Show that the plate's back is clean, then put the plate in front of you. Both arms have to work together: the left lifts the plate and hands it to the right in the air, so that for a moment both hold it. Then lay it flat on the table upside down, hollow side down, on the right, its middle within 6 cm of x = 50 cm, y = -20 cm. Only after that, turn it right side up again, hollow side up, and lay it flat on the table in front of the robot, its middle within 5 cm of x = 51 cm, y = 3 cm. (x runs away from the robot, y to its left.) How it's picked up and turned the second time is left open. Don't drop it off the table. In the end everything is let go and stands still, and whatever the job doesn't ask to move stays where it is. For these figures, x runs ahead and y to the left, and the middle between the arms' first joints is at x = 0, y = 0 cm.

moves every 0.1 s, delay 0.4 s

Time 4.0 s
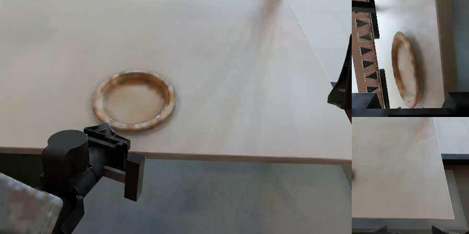C552 R570575321502566575600500498073 L458623339530542586486591461031

L499502498
L499502498
L499502499
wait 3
L501504504
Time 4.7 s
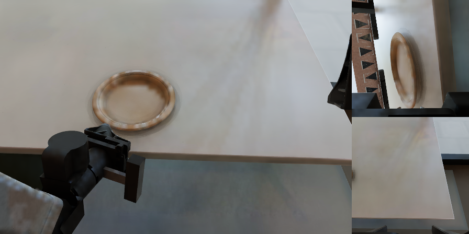C552 R570575321502566575600500498073 L458623339530542585486591460031

L503508508499500500500
L506511516498500501500
L509509525
L511502531
L512500530
L511498526
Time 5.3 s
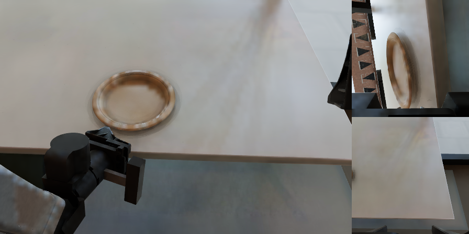C552 R570575321502566575600500498073 L458628339530546584486589457031

L510500522502500499500
L507501516
L506501511
L505499508
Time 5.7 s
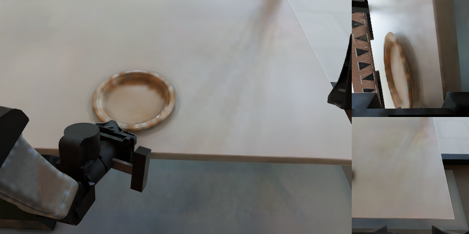C552 R570575321502566575600500498073 L461629349531544585485590459031

L504499506
L504500504500499500469
L504500504500499500469
L504500505500499500482
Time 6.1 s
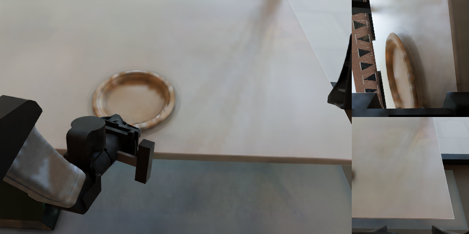C552 R570575321502566575600500498073 L462630351531543585485590460031

L504499505500499500492
L503500504499499500492
L501502502499499500492
L500494500
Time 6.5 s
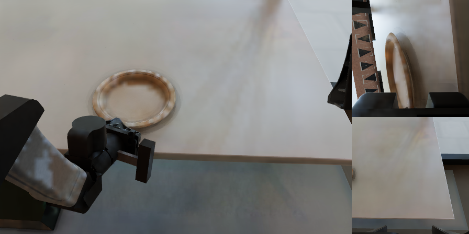C552 R570575321502566575600500498073 L462630352531543585485590460009

L500486498
R496501502500500504500 L502472497499500497492
R492503504499501507500 L504458497500499493492
R491503504499501507500 L504461499501500493492
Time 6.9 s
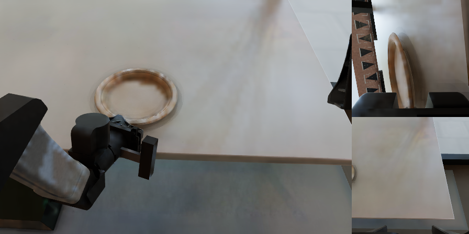C552 R570575321502566575600500498073 L463629353530542586486591461008

R483506508498501514500 L508460499502500488493
R477509511498502519500 L511462499502500483493
R480508511498501517500 L510471498501500485493
R477508511498502520494 L512461499504501482493
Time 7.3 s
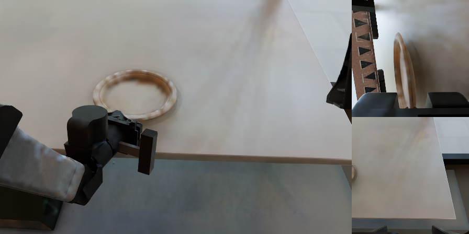C552 R569575321500566575600503497073 L463620353531541586490591461008

R475509512498502522494 L513456500505501481493
R478509510497502518500 L512461500505501483493
R479512509496502518500 L512458501506501483493
R480513507496502517500 L512462501505501484493
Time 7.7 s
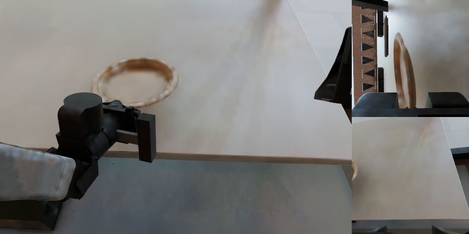C552 R564577324492566575598517496070 L465612353533536587503592461008

R481513507496501516500 L511464500505502485493
R483515506496501515500 L510464500505502487493
R487515504496500511500 L508470500504502491493
R487515503495500511496 L507474500504502492493
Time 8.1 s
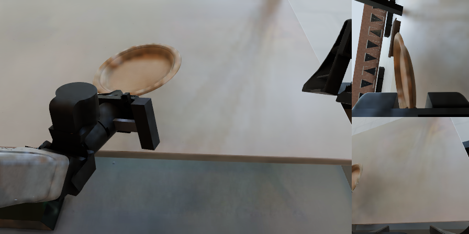C552 R559577327483563575594533494066 L467604353536529589518591463008

R487514503495500510500 L507477500504502494493
R487515503496501511500 L506479499504502494493
R488516503496501510500 L506477499504502494493
R488516502495501510500 L506474500505502494493
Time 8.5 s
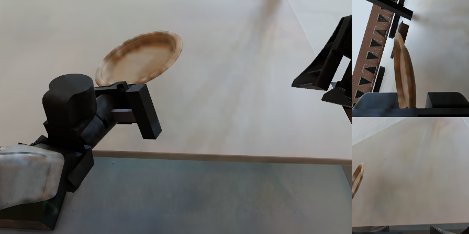C552 R555577329476561575590543493066 L469598353538523589527590465008

R488514503495501510500 L506473500505502494493
R490513503496500509500 L506475500505502495493
R492514501496500507500 L506478499505502497493
R495514499496500504500 L505481499505503498493
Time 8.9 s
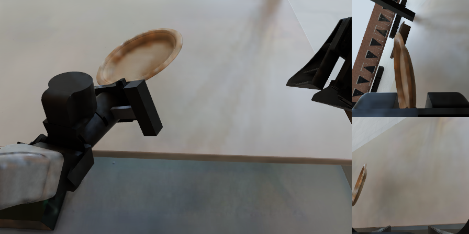C552 R553579330473560575586550491060 L469597353538522590531588465008

R496513499496500503500 L504482499504502498493
R497513499496499502500 L503482499505502498493
R497513498496499502500 L503482499505502499493
R498512498496499502500 L503483500504502499493
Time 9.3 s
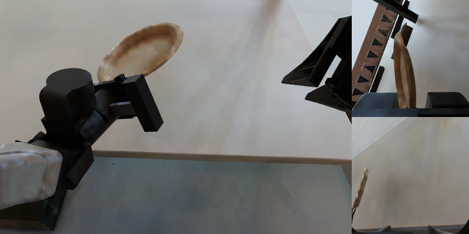C552 R551579331470558576583555491060 L470596353539521590533588465008

R499509498497500501500 L502488500503502499493
R499503499 L501494501
hold
hold
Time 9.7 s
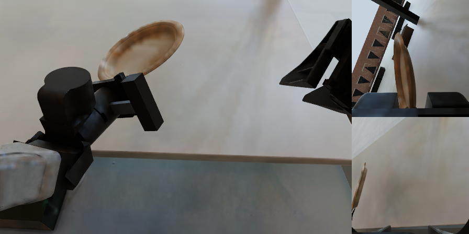C552 R550581331468560574582556489060 L470592353540518590534588467008

hold
hold
hold
R495501503500500504500 L500501500492497482493
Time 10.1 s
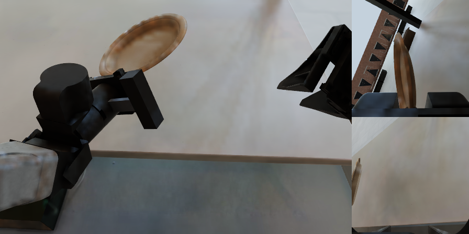C552 R550582330468560573582557489060 L471591353542517589534588468008

R490503505499501508500 L500501500483494464493
R481506509499502516496 L500501500477492449493
R473509512498502522500 L499500500473490441493
R468509514497502526495 L500502497470490437493
R465505517498502529500 L503505496468491434493
R465500519500503530500 L504506495468491433493
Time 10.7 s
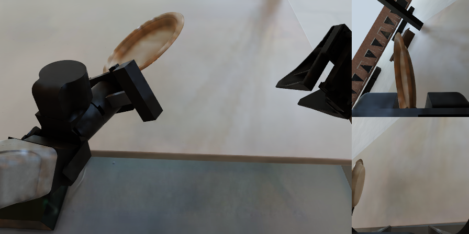C552 R548583332466559574578561487060 L471591354542516589555574461008

R465497519501503530500 L505506494468492433493
R465495519502504530496 L507506495468492433493
R465494520502504531500 L507507496467492433493
R466493520502504531494 L507508498467492432493
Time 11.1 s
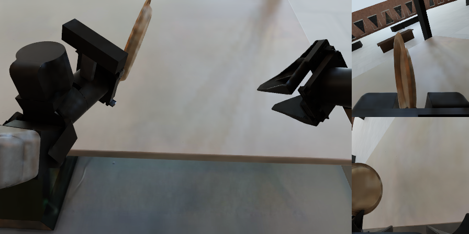C552 R539589335454553572559578481054 L470589354540514590589517458008

R467493521502504531500 L507507499467492432493
R468491521502504531500 L508504500476495446493
R469489520503504531500 L509502499484498461493
R479485514504503523500 L508501499492499477493
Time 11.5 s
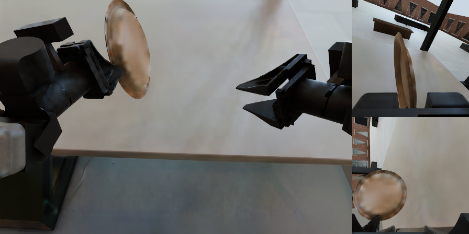C552 R527594340443539573531592475048 L470590353540515590578442476008

R484483512505503519500 L508504498493500479493
R488482511505504517500 L510509498492501477493
R492486510504503512500 L512514498491502473493
R495493506502503507500 L513517497490502472493
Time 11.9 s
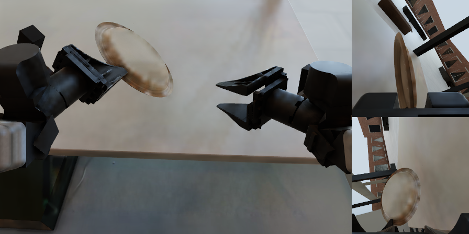C552 R519597344437527573508596472048 L472589354542514590553416489008

R500494504502503504500 L513514496490502471493
R501495503502502502500 L513508496492502472493
R501498503 L512503496495502478493
R501500502 L511503496496502480493
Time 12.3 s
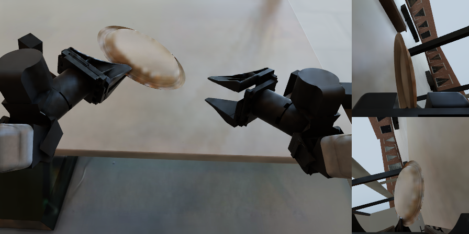C552 R515593346435517575496597474048 L474591354545510589533406495008

R500501502 L511504496495501480493
R500502502 L510507496494501481493
R500502501 L509510495494501482493
L507509496494501483493
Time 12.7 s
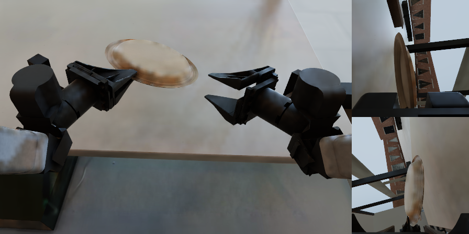C552 R516592346436514575493597476048 L477591355547505588510401500008

L504508497496500488493
L502507497497500492493
L501507497497499495493
L500509497497499497493
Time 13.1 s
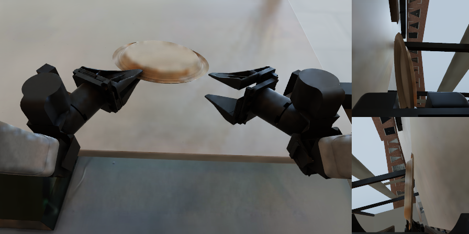C552 R516592347437514576493597476048 L481591354550499587492400504008

L500512497497499498493
L500513497497499499493
L500512498497499500493
L500507500
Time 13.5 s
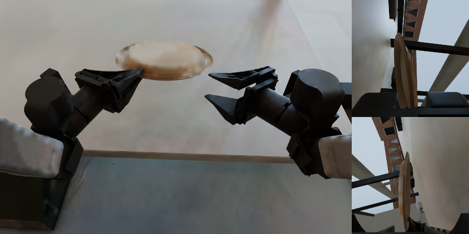C552 R516592347437514576493597476048 L481590354550497586487401504008

hold
hold
hold
hold
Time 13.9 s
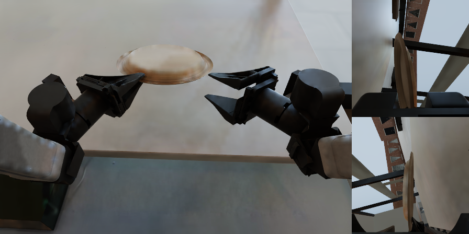C552 R516592347437514576493597476048 L481593353550499587487401506008

hold
R497501503
R494501506
R489502511500500500493
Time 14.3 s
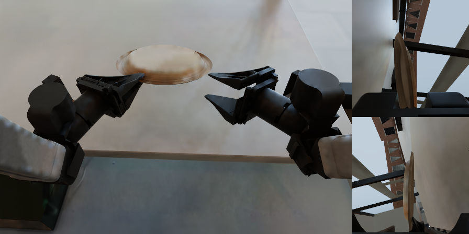C552 R516592347437514576493597476048 L481593353549499587487401506008

R487501515501501500493
R489497515
R492496515501502500496
R494496514501502500495
R495497515
R495500512
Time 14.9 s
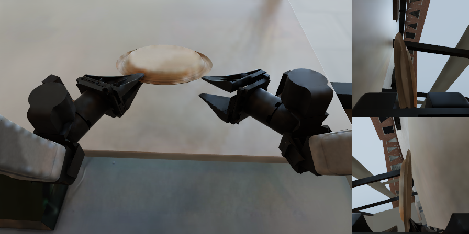C552 R511594349436515575494597475040 L481593353549499587487401506008

R495501511
R495501511
R496500510
R498500508
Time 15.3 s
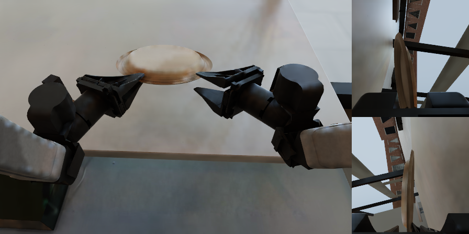C552 R510593352437514576494597477034 L481593353549499587487401506008

R500500506
R500500505499500501465
R499499506499500501465
R499499506499500501479
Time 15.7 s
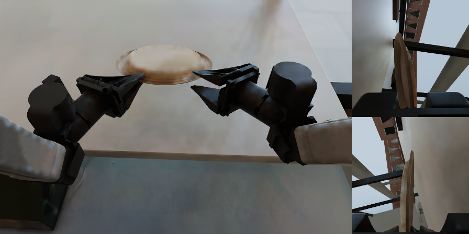C552 R508594353437514576494597477034 L481593353549499587487401506008

R499499505499501500494
R500499504500500500494
R499499504500501500494
R499498504
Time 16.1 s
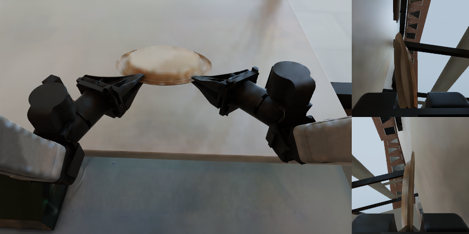C552 R508594354437514576494597477006 L481593354549499587487401506008

R499498504
R500498503
R500499503
R500500502
hold
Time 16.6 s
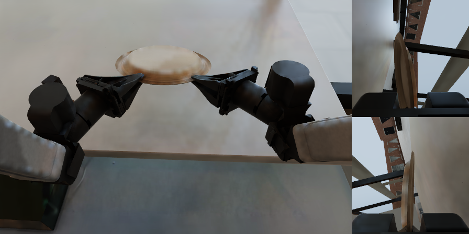C552 R508594354437515576494597476006 L481593354548499588487401506008

L501500498
L501500498
L501500498
L502500498
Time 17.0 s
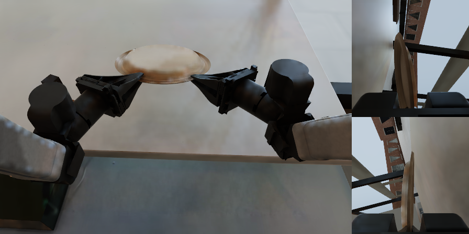C552 R508594355437515576494597476006 L480593354548499588487401506008

L502500498
L502500498
L502500498
L501500498500501499527
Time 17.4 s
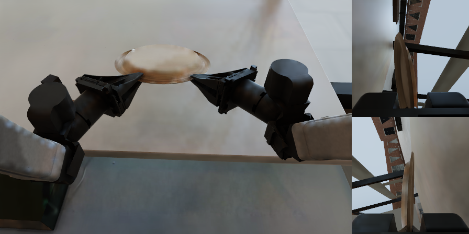C552 R508594355437515576494597476006 L480593354548499588487401506008

L501500497500501499527
L501500497500501499524
R500496498 L497502500
R499495497 L490503494500496501500
R499496497 L485504486499496501500
R507496496 L474500479500496501509
R516496494 L464489478502497501509
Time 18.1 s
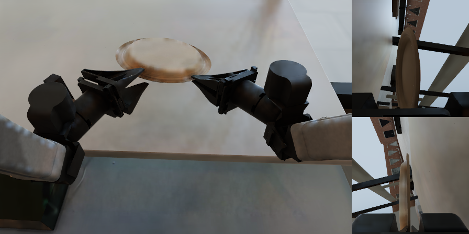C552 R508595356439516578494597476004 L482592353552498586485401506034

R519496493 L463484481503497501506
R532497491 L462480484504498501508
R540497486 L464480484504500501507
R543494483 L462481483502500501505
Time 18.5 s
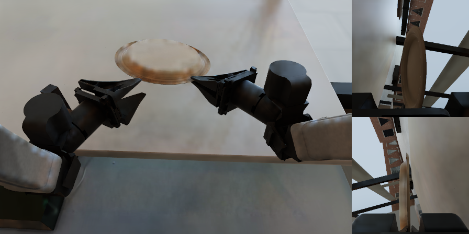C552 R508595355438516576494597475004 L477596347551502586485402510043

R543493479504500499496 L465485486
R540494475506502497496 L473489487
R537497472506503495496 L480494489
R536499471507504494496 L488499492
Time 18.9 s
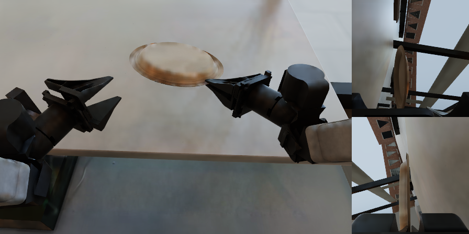C552 R522598354440517578492596473004 L462589342548498588485401505051

R538500472507506494496 L493500495
R538500473507507493496 L497499497
R538501473507507493496 L497499498
R538500473508507492496 L496498499
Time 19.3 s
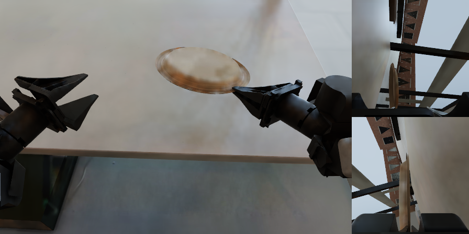C552 R533598348445518581493596474004 L457587340549497587486401505051

R537501473508507492496 L496498500
R537502473507507492496 L496500501
R536503473507507492496 L497501501
R534503474507506492496 L498502501
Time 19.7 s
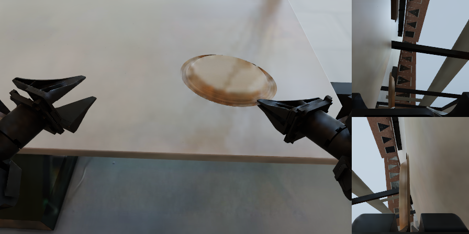C552 R547601341454518587496597477004 L457587339550498586485401506051

R529512476506504493496
R524521479504503494496
R513518484503500495496
R506527485500499496496
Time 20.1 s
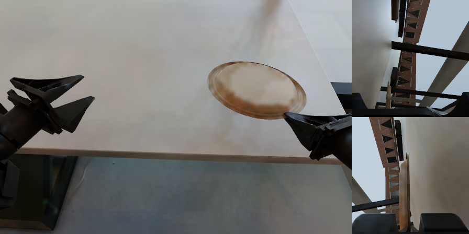C552 R560603334465518592499598480004 L456587338550499587485401507051

R503531486500498495496
R503540486498498495496
R503544485495498495496
R501538487496498495496
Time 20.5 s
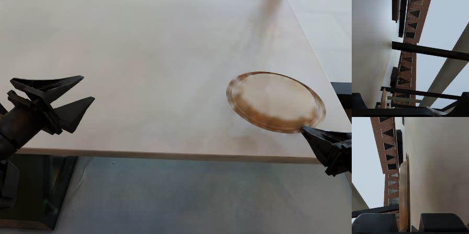C552 R567610330470519594502598481004 L456587339550499587485401507051

R500530489497498494496
R500521491498498495496
R500517492497499496496
R501516494495499496496
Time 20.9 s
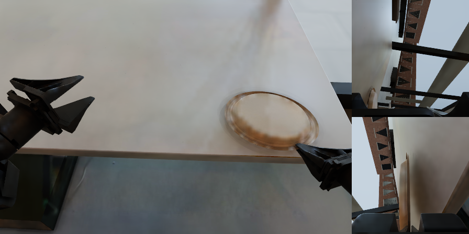C552 R568624328470526592504597474004 L456587339549499587485401507051

R501514494495500497496
R501513494495500498496
R501511493495500499530
R501511492495500499530
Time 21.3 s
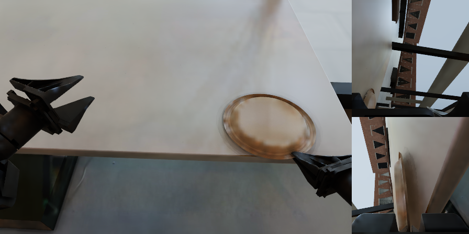C552 R568628327470528591508596474004 L456587339549499587485401507051

R501510492496501500525
R501507493497501500500
R502506490
R503505487
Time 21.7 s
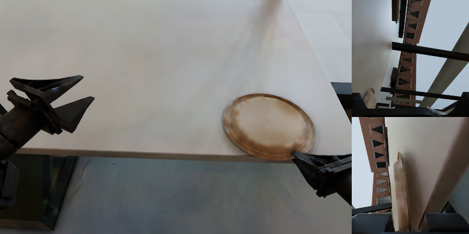C552 R568629327469529591509596472030 L456587339549499587485401507051

R504505484
R503503484
R501500485
R500498486
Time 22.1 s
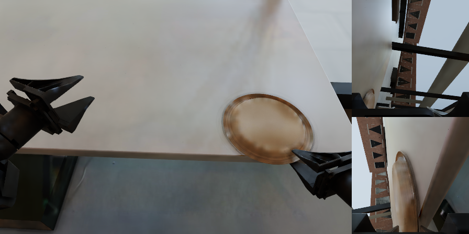C552 R568630326470531590509595471034 L456587339549499587485401507051

R499497489
R499496489501497499500
R499495488502497499500
R499495489
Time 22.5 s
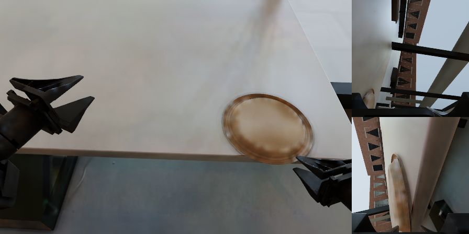C552 R570632322472533590508594468034 L456587339549499587485401507051

R498496491
R497495494
R497495495
R497495495
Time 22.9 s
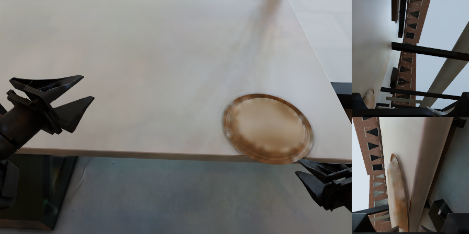C552 R571632320472533590508594468034 L456587339549499587485401507051

R497495495
R498495496
R500496498
R500497500
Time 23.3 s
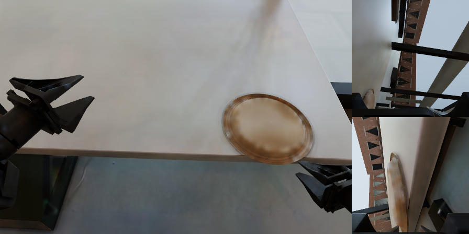C552 R570632320471533590508594468034 L456587339549499587485401507051

hold
hold
hold
R499501503500500500495
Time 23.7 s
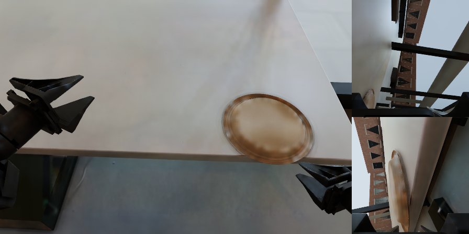C552 R570631319470532590509595470034 L456587339549499587485401507051

R498502506500500500495
R496504510500500500492
R495506515
R495508516
R497510515498503501500
R500508510497504501496
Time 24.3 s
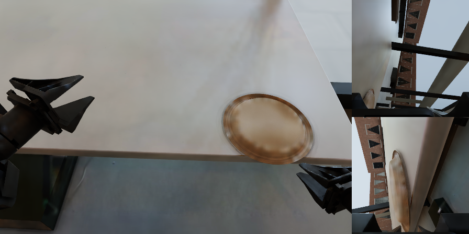C552 R570630319470531590510595471027 L456587339549499587485401507051

R502507507497503501500
R502506505498503501500
R502506505498503501500
R502506504498502502500
